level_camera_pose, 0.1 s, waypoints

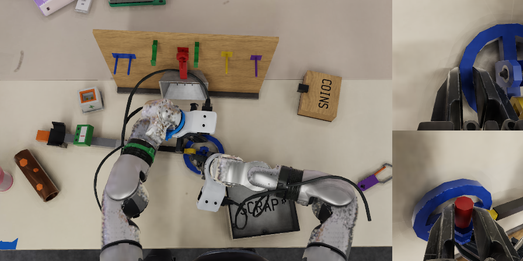R 15 933 202, -31 91 27, -93 -35 11, 17. L 21 945 273, 59 80 -6, -13 2 -99, 12. Camera 959, 0 96 29, 100 0 0
R504733301469591527407465511017 L505736318559580494487502401012

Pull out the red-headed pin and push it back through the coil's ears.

R504733300468591527407464510032 L505736318559580494487502401000
